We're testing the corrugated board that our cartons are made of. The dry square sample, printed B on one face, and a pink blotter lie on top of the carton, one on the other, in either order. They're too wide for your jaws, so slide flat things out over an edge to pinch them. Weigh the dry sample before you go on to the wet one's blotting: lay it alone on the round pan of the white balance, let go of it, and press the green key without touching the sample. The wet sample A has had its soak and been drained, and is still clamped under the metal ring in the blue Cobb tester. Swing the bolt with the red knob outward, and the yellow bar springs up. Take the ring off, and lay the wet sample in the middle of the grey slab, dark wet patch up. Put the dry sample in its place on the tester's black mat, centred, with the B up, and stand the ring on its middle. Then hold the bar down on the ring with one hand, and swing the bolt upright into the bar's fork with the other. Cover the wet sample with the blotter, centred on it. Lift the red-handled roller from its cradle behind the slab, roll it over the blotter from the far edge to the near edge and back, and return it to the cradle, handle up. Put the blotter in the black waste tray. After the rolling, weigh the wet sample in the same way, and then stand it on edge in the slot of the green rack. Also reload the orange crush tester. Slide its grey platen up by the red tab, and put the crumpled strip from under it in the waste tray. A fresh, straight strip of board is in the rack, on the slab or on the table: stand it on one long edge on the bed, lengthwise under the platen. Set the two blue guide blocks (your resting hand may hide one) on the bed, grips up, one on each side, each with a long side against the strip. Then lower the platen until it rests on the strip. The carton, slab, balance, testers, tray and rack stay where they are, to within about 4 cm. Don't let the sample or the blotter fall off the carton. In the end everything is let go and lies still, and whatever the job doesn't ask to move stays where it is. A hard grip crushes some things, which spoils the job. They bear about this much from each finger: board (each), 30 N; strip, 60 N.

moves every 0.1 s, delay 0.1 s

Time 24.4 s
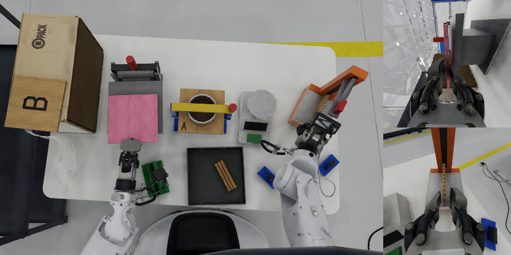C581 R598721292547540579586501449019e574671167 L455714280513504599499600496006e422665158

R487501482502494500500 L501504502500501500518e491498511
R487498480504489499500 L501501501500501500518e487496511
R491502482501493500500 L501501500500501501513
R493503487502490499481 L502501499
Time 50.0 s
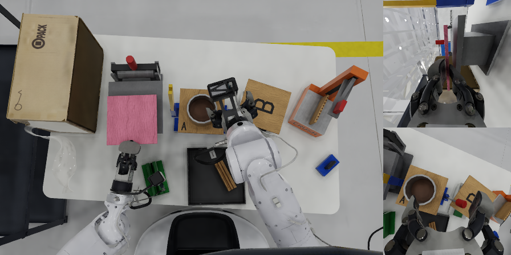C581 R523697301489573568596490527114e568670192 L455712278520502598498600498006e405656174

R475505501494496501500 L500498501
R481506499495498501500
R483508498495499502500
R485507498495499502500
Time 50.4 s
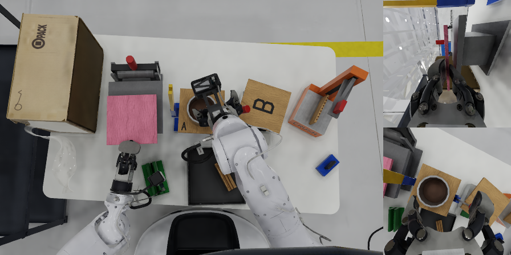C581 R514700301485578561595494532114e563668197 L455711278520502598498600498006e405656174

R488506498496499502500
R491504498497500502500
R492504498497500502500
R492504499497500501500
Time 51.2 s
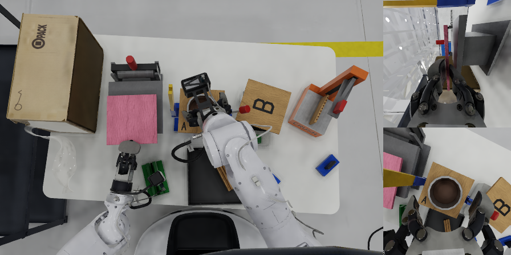C581 R508703300481582554594500533114e560666200 L455711278520502598498600498006e405656174

hold
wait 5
R500506500 L490489495502503500500
R499513501 L481479490505506499500
R499513502 L480482491504506500500
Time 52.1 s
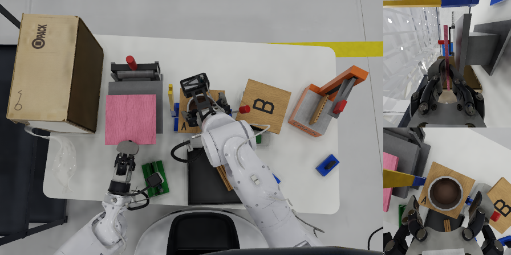C581 R507704300481582554594500533114e560666201 L453708277522499597499600501006e402654173

R499512501 L482482490503506500500
R499511502 L480477489505507499500
R498512501e505500503 L475475488505508500500
R499508501e505500503 L485486492503505501500e490487491
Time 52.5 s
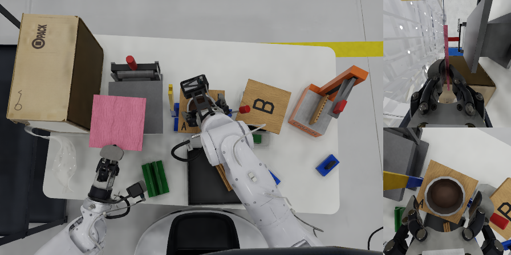C581 R507710301481582553594500533114e560666201 L445699273532492595500600508006e394646172

R501508502 L485486492503505500500e492488490
R499509503 L482480489504506499500
R499512502 L473475489505507500500
R498507501 L485485493503505500500
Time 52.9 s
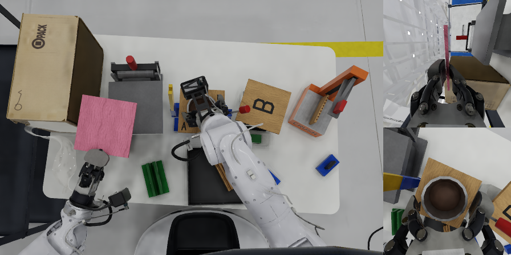C581 R507714301481583553594500533114e561666202 L439691269540487591501599513006e390639168

R498502501500499501460 L479484495503502500500
R498499501500499501460 L476478494504504500500
R499499501500500501460 L470474492505504500500e507499468
R500499501500500500460 L479484496503501500500
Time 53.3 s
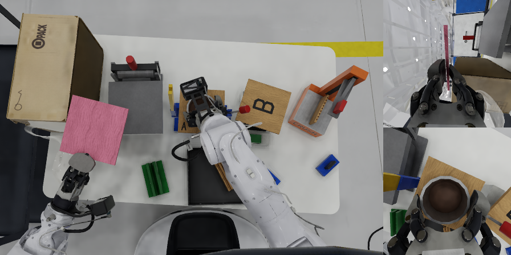C581 R507715301481583553594501534102e561666202 L432683266547483587503598518006e390637158

R500499501500500500460e505499503 L477487500501500500500
R499499501500500500460e505499503 L475483499
L469478500500502501500e491481496
L482487499
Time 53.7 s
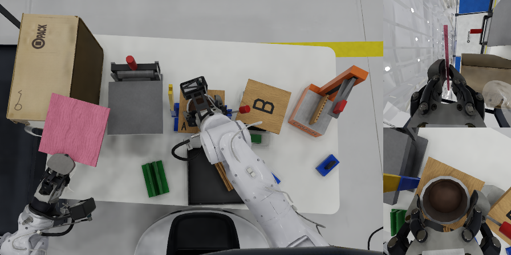C581 R507715302481583553594501534102e562666203 L422676265548481586504598519006e390634154

L479491506497497502500
L473493510494494501500e498491491
L469488513494494501500e501493489
R500486500 L469491516493492501500
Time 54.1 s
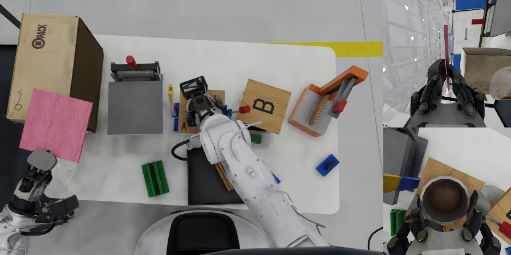C581 R507715302481583553594501534102e562666203 L412673268545487588502599513006e388629152

R501472500 L469494520490490502500
R500471502 L479496516492492501500e500495496
R500473502 L484504518494494501500e502507502
R501475501 L484512521495494500500
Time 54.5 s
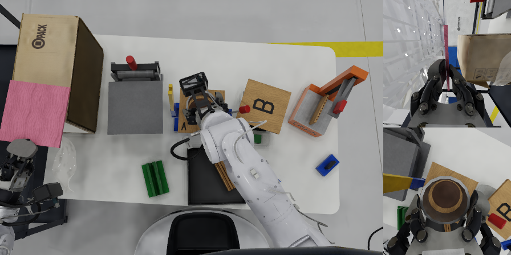C581 R507706301480583552594501534102e562665204 L402672275534499594499600501006e387626151

R500474502 L484513521495494501500
R500484502 L491509512497496501500
R500493501 L497510508
L499514507
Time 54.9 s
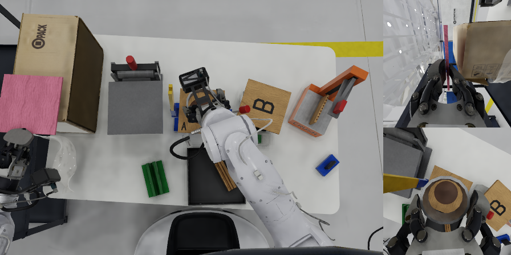C581 R507699302480583553594501534102e563664206 L397675282528504596498600497006e387630154

Re505499503 L499515506
Re506499503 L500512505
L500508504
L500507502
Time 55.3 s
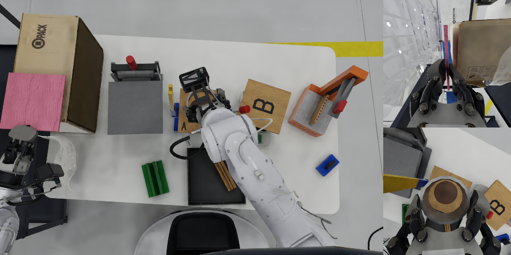C581 R507699302481583553594501534102e564664207 L397680284528504596498600496006e389634157

L500508501
L500509501
L500509501
L500507501
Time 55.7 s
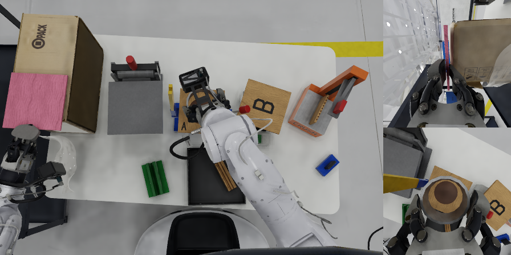C581 R507699302481583553594501534102e564664207 L397683285528504596498600496006e389636158

L500504500
hold
hold
hold
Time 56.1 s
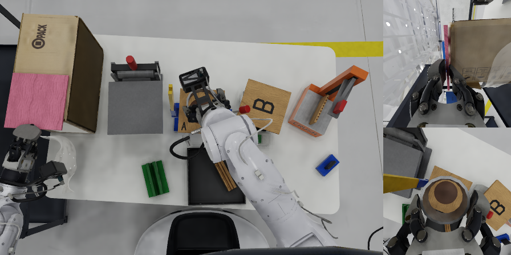C581 R507699302481583553594501534102e564664207 L397684286528504596498600496006e390637159

L500501499500500499518
L500501499500500499518
L499501500499500500513
hold
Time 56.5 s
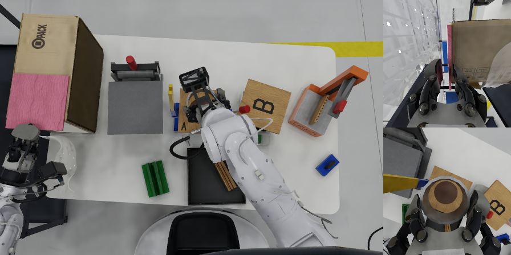C581 R507699302481583553594501534102e564664207 L397684285528504596499600496021e390637159

hold
hold
hold
L497500490
L494499481
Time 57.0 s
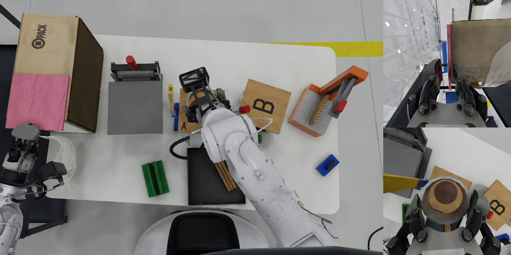C581 R507699302481583553594501534102e564664207 L396684285528504596499600496023e390637158

L494500477
L495500478
L511503485
L528506491501502500500
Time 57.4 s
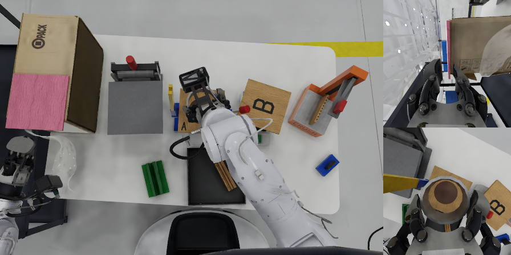C581 R507699302481583553594501534102e564664207 L395684277527505596498600495023e389633153

L529504495e508510492
L528506495
L531505496
L537507494500502499500
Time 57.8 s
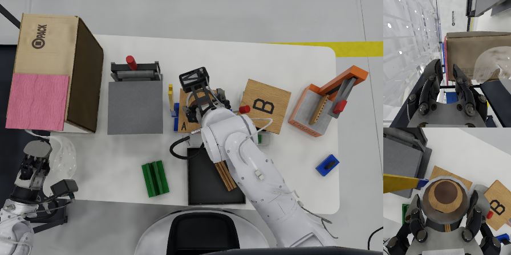C581 R507699302481583553594501534102e564664207 L406686275529504596498600497023e392636150

L537507494
L536507494
L537506494500502499500
L537507494
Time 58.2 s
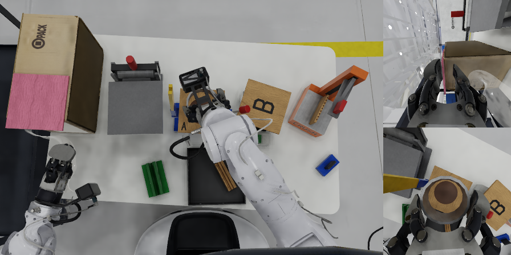C581 R507699302481583553594501534102e564664207 L420689272531504595498600496023e395640148

L537507496
L537508496501501499500
L537508497501502499500
L536509498
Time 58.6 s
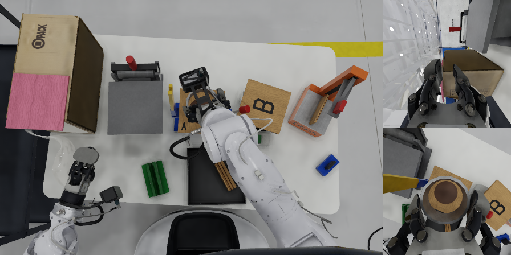C581 R507699302481583553594501534102e564664207 L435693271532503595498600497023e401645147

L536509498
L537509499500502500500
L537510500
L535510501
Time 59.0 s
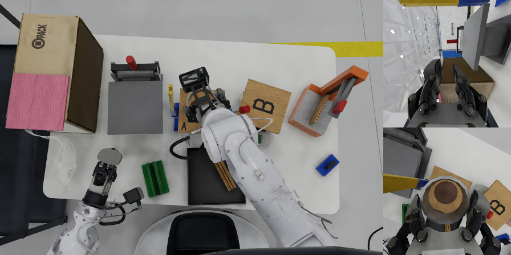C581 R507699302481583553594501534102e564664207 L449696270534503594498600497023e407651147

L535512502500501499500
L536512503
L535512504500501499500
L535513504500502499500e511513516
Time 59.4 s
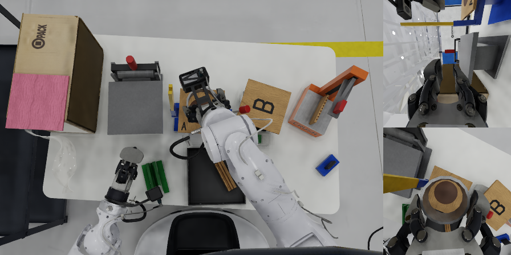C581 R507699302481583553594501534102e564664207 L463700272536503593498600498023e415658149

L534514506e509512520
L536513505
L536513505500502500500
L535514506e514512521
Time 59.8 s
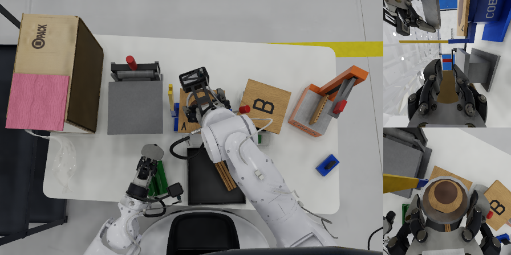C581 R507699302481583553594501534102e564664207 L476705274537502593499600498023e420663155

L534514507500501500500e511510525
L537514506
L534513505500502500500
L528511504e511506521
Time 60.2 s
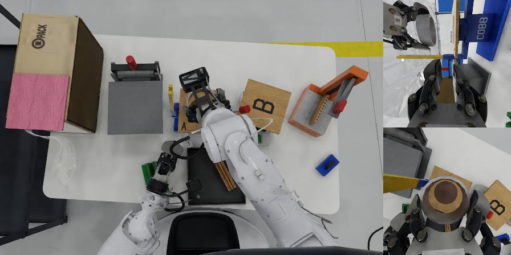C581 R507699302481583553594501534102e564664207 L490711277538502592499600498023e426668163

L521508504501501500500e504504523
L519507502
L515507502
L513505502e501501516
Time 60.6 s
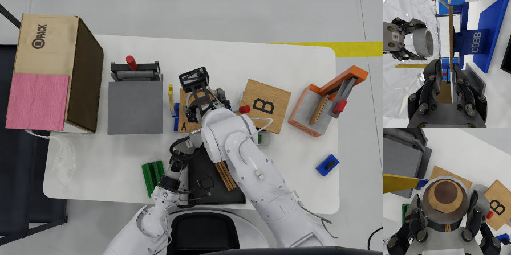C581 R507699302481583553594501534102e564664207 L498714279539502592499600499023e430669170

L510503502500501500500e496499518
L510503500
L508503500
L507503501e499499514
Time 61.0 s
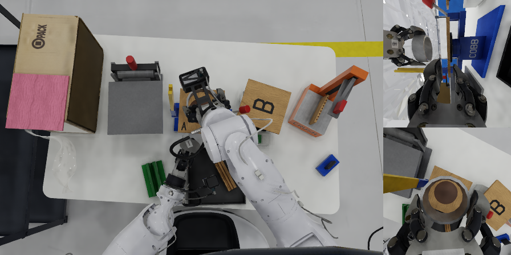C581 R507699302481583553594501534102e564664207 L501715279540502592499600499023e430670175

L508502502e497498518
L507502500
L504502499
hold
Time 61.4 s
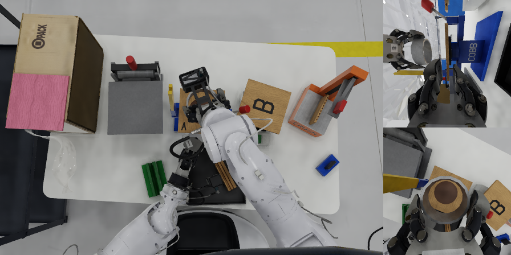C581 R507699302481583553594501534102e564664207 L504716280540502592499600499023e430669180

hold
hold
L504499507
L506499513
L505499511e500498517
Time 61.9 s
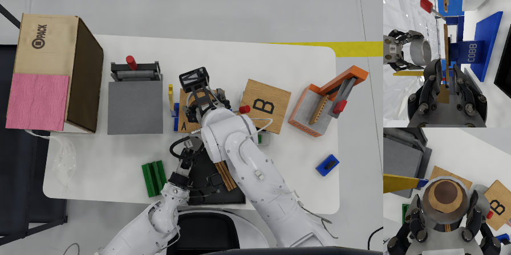C581 R507699302481583553594501534102e564664207 L505716281540502592499600499023e431670181

L504501509500501500500e498497519
L506501508
L505500509
L504500506
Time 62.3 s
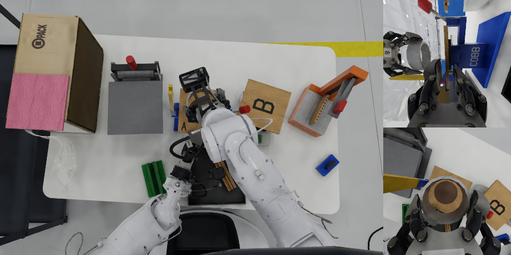C581 R507699302481583553594501534102e564664207 L506716286541501591499600499023e432669187

L502501503500501501482e499498509
L500501501500501501482e497498507
L500500500501500501490
hold
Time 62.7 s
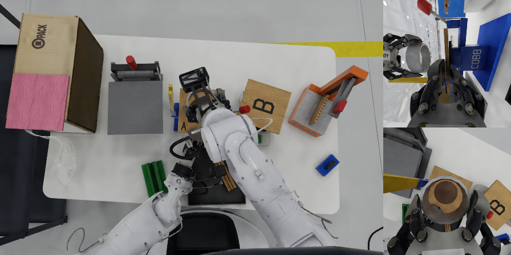C581 R507699302481583553594501534102e564664207 L507716287541501591498600499007e432669189

hold
hold
L499494498
L498488496
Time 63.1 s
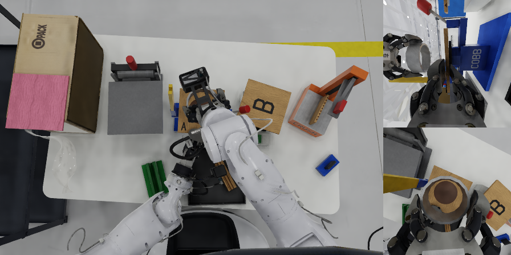C581 R507699302481583553594501534102e564664207 L507716287541501591498600499007e432669189

L499489497
L500495499e495497505
Le497498506
L500498501
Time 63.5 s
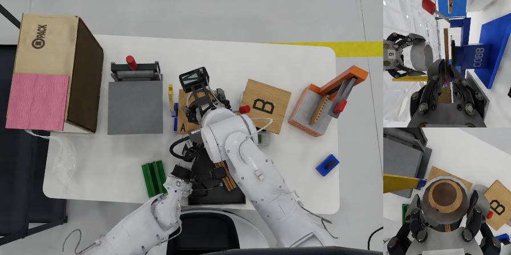C581 R507699302481583553594501534102e564664207 L507714285541502591498600499007e429668189

hold
L499498501
L500499501
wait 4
L500499485
L499499470
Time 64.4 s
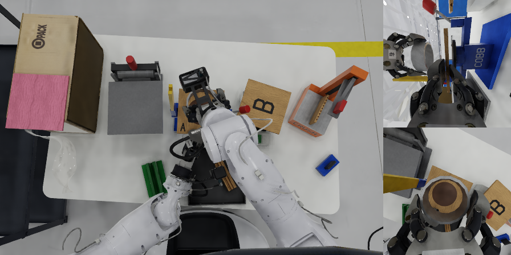C581 R507699302481583553594501534102e564664207 L506713285541501591498600500007e429667189

L499502468
L499501468498501500500e486496493
L498499466e485495494
L500500461
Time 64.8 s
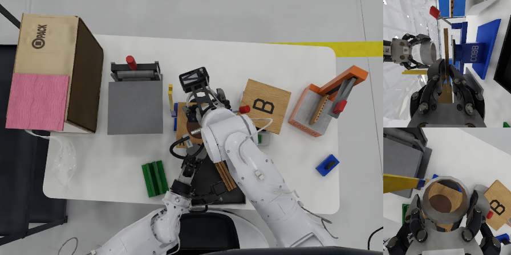C581 R507699302481583553594501534102e564664207 L506712273540501591498600499007e424667184

L500501474
L488500480
L474497482500499500500e477489499
L472499480e476488500
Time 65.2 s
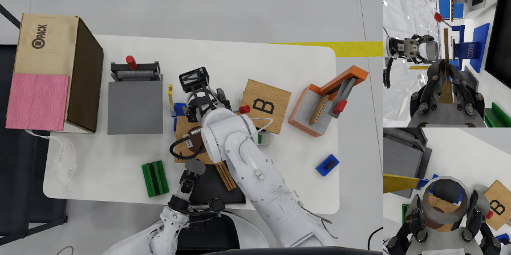C581 R507699302481583553594501534102e564664207 L503712263541502591499600499007e419665181

L472498490500500500500
L468497500500499500500
L462498505
L475498503
